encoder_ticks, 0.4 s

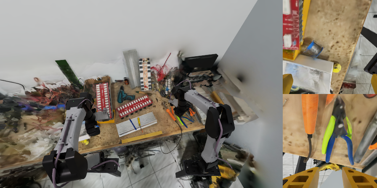R joints 19 110 86 -73 11 -18, 324 -227 100, -4 -20 -98, 63 -77 13, 27. L joints 10 72 67 -83 1 77, 194 344 185, 5 0 -100, -92 -40 -4, 94. Camera -103 52 866, 62 2 -78, 2 -100 0
2269,3302,3031,1221,2169,1839,27,2164,2863,2811,1103,2060,2925,94

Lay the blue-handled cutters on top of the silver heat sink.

2179,3268,2959,1285,2216,1654,26,2164,2863,2811,1103,2060,2925,94
